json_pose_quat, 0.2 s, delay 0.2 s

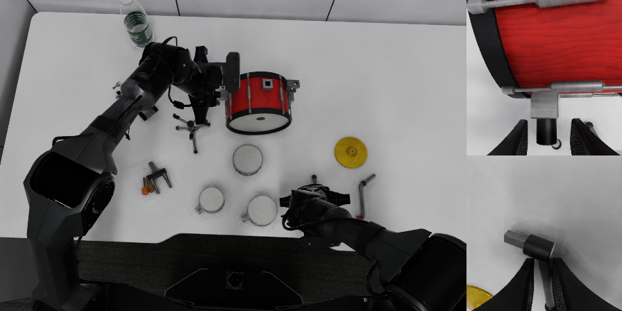R 245 -172 17, 27 -31 -91, -6 94 -34, 12. L 450 82 102, 18 -29 -94, -98 -8 -17, 31. Camera 100 16 864, 27 2 -96, 6 -100 0
{"right": {"position": [0.245, -0.172, 0.017], "rotation": [0.127, -0.054, 0.977, -0.165], "gripper": 0.012}, "left": {"position": [0.450, 0.082, 0.102], "rotation": [0.042, 0.714, -0.678, 0.168], "gripper": 0.031}}

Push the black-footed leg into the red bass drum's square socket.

{"right": {"gripper": 0.000}, "left": {"position": [0.450, 0.082, 0.103], "rotation": [0.045, 0.711, -0.680, 0.170], "gripper": 0.000}}
